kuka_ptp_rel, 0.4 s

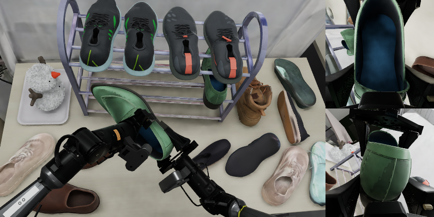R joints 42 73 -17 6 -61 -65, 260 -70 290, 75 64 16, 23 -49 84, 71. L joints -44 87 -81 -7 45 105, 286 -12 322, 46 -56 -69, -37 59 -72, 84. Camera -3 6 1046, 43 -10 -90, -5 -99 9

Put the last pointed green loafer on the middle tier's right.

R: PTP_REL {A1 -0.21, A2 0.01, A3 0.07, A4 -0.25, A5 -0.06, A6 0.09}
R: GRIP(30.6)
L: PTP_REL {A1 -0.03, A2 -0.02, A3 -0.08, A4 0.46, A5 -0.11, A6 0.11}
L: GRIP(99.8)
